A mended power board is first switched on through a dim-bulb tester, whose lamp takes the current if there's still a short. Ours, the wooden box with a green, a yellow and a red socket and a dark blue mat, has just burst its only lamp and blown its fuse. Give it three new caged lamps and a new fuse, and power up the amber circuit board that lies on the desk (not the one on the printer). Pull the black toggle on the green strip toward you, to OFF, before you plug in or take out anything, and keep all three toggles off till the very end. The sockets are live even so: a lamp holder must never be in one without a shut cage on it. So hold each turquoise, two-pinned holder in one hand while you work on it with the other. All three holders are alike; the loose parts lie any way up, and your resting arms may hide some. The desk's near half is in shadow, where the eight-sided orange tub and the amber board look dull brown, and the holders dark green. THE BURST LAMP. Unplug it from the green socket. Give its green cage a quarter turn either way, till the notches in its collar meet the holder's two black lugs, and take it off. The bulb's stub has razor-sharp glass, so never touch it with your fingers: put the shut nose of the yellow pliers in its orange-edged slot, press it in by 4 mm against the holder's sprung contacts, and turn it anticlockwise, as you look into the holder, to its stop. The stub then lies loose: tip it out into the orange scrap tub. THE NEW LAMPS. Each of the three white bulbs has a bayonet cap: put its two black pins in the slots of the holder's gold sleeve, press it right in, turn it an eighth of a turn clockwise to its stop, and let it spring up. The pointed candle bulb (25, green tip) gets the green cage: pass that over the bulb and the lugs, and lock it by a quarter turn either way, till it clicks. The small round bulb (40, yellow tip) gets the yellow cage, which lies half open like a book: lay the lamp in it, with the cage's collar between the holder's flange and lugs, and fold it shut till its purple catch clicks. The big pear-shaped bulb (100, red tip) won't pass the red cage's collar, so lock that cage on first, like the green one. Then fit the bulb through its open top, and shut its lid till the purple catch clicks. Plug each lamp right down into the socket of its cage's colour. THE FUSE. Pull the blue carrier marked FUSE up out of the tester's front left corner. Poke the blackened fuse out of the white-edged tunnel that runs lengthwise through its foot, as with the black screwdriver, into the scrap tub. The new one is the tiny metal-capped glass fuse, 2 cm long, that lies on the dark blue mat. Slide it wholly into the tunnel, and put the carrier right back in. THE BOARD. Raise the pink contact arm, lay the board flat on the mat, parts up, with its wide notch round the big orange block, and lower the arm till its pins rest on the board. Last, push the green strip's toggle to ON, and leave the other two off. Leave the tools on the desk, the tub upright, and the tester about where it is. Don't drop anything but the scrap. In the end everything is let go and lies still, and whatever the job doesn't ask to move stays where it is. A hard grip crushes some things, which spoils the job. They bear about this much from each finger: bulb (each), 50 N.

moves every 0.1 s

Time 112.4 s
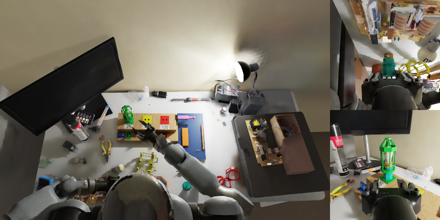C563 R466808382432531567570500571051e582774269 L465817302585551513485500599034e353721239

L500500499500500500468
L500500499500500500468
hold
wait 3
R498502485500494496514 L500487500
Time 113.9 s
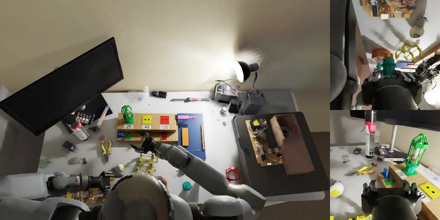C563 R463811361424545547546487588065e593767273 L462796303585551514485499599034e350684269

R495502473501489493500e506495503 L491466496
R497503473501489493500 L490465498
R496502473502489493500 L489465499e518452500
R498502484501493496500 L494479499e506476485
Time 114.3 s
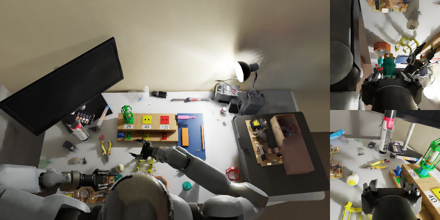C563 R462813350422552535529481594065e596765275 L457782302585552512486500599034e358661278

R497501481500492496500 L484494500
R498504474501490493500 L471503501
R497503473502490493500 L466507503e493503473
R495502472501489493500 L481504504e491507472
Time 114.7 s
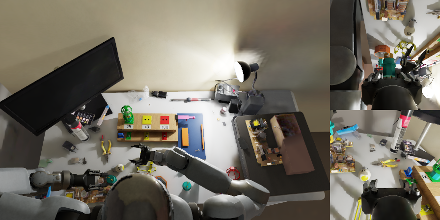C563 R460814342423558527517478596065e597763278 L449782302585551512486500599034e358659272

R497503472501489492500 L495500504
R496501475502490494500 L500499502
R498501485501494497500 Le495507485
R499502488500495497500 Le494508481
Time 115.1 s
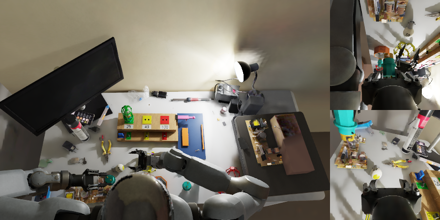C563 R459815332425564518503476597065e598761282 L447782302585552512486500599034e356661266

R500503488500494496500 L501499502
R498501487501494496500
R498501490501496497500
R497500490500496498500 Le495508482
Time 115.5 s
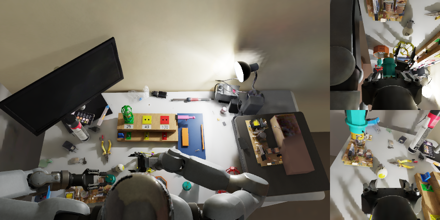C563 R459816328428568513495476597065e597760285 L447782303585551513486500599034e355662264

R498501492500497499500 Le495509480
R498500493501497499500e498502500
R498501492501497498500
R498500492500497498500
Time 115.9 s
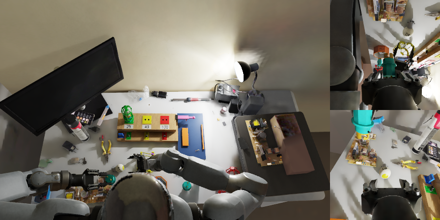C563 R459816325429570511491475597065e597761286 L448782303585551513485500599034e354664261

R498500494 Le497507486
R499500498 Le497507487
hold
hold
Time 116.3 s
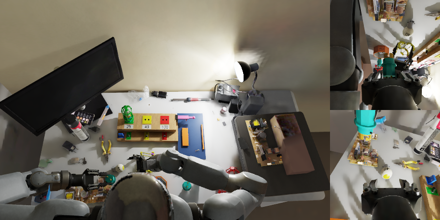C563 R458816325429570510490476596065e596760286 L448782303585551513485500599034e353665258

hold
hold
hold
hold
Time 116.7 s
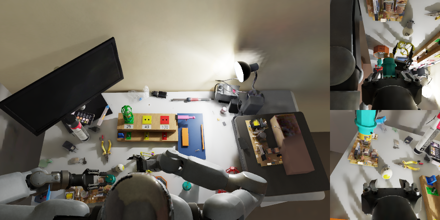C563 R458816325429570510490476596065e596760286 L448782303585551513485500599034e353665258

hold
hold
R489506498
R481512497500500499500
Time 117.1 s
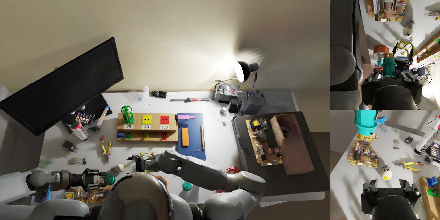C563 R456817324429570510489475596065e594762287 L448782303585551513485500599034e353665258

R483511497
R488511499
R490511501
R490511500
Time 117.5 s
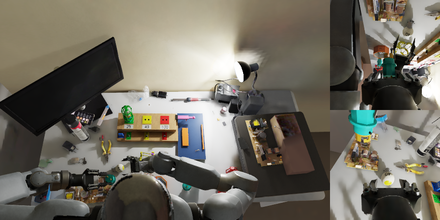C563 R450821324430571510489475596065e589765288 L448782303585551513485500599034e353665257

R494508500
R495507500
R496506501
R495506500
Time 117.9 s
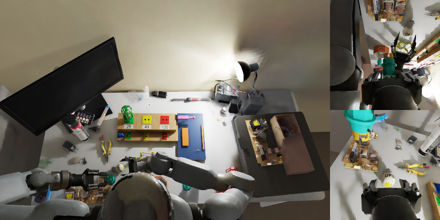C563 R448823324430571510489475596065e587766289 L448782303585551513485500599034e353665257

R496506500
R496506500
R496506500e493506495
R497505500e493506495
